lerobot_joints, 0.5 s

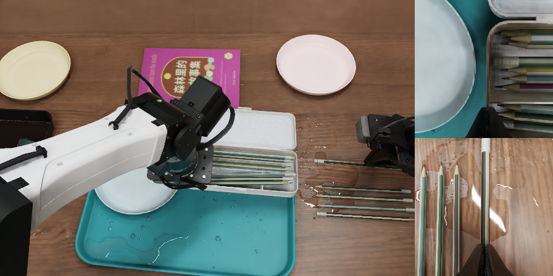R joints -19 119 82 -60 -28 -108, 357 -287 60, 4 49 -87, 100 -5 1, 4. L joints -35 103 70 -47 -8 -31, 312 61 91, 23 1 -97, -6 -100 -3, 2. Camera 1 -14 729, 52 5 -85, 4 -100 -4
{"right_j1.pos": -19.0, "right_j2.pos": 119.4, "right_j3.pos": 82.0, "right_j4.pos": -60.4, "right_j5.pos": -28.3, "right_j6.pos": -107.8, "right_grip.pos": 4, "left_j1.pos": -35.2, "left_j2.pos": 102.8, "left_j3.pos": 70.2, "left_j4.pos": -46.7, "left_j5.pos": -8.4, "left_j6.pos": -30.7, "left_grip.pos": 2}

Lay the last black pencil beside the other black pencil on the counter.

{"right_j1.pos": -19.1, "right_j2.pos": 121.8, "right_j3.pos": 77.4, "right_j4.pos": -54.9, "right_j5.pos": -26.7, "right_j6.pos": -107.9, "right_grip.pos": 2, "left_j1.pos": -35.2, "left_j2.pos": 102.8, "left_j3.pos": 70.2, "left_j4.pos": -46.7, "left_j5.pos": -8.4, "left_j6.pos": -30.7, "left_grip.pos": 0}
